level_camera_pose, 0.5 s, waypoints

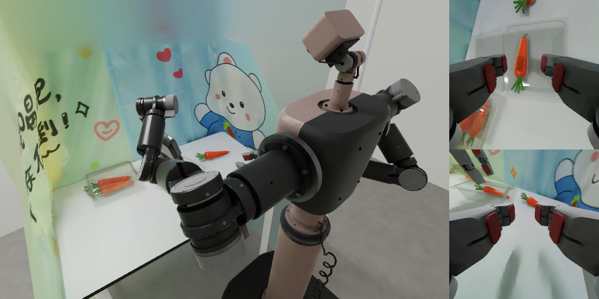R 80 695 916, -76 36 53, 52 -14 84, 51. L -228 702 887, 9 91 41, 78 19 -60, 83. Camera 795, 0 56 83, 100 0 0
R520674479424536553552486584051 L443675472509591541578519440083

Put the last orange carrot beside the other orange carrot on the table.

R520674479424536553552486584050 L440680473500594534576522439058
